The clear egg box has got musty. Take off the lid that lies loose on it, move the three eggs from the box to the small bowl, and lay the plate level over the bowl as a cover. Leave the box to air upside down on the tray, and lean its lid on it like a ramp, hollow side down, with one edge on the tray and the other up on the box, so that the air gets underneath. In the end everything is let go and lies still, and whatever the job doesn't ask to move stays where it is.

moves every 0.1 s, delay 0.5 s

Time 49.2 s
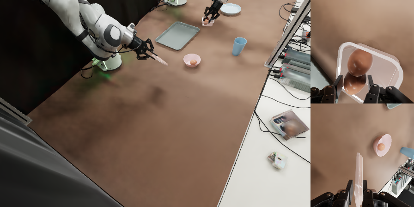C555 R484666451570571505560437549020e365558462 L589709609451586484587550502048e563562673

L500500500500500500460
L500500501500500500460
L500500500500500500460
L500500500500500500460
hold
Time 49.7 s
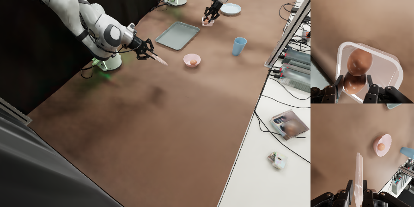C555 R484666451570571505560437549020e365558462 L589709609451586484587550501041e563562672

hold
hold
hold
hold
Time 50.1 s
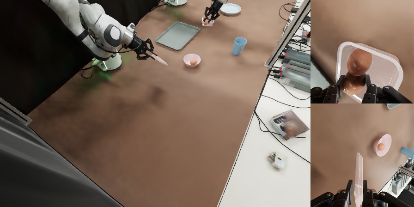C555 R484666451570571505560437549020e365558462 L589709609451586484587550501041e562561673

hold
L500486501
L500471501
L499450500
L497430500501501500490
L489434490500505496490
L483447480499509492490
L479465476499511490490
L477483472500512488490
L480494467500513486490
L483497467499512485490
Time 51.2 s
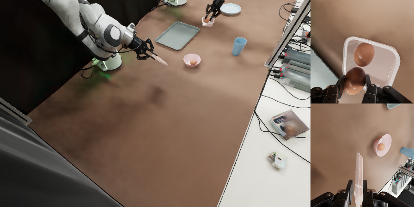C555 R484666451570571505560437549020e365558462 L590697605452586482587549499041e560558677

L485499464499512485490
L487501462499512485490
L489502462499512485490
L490503459498512485490
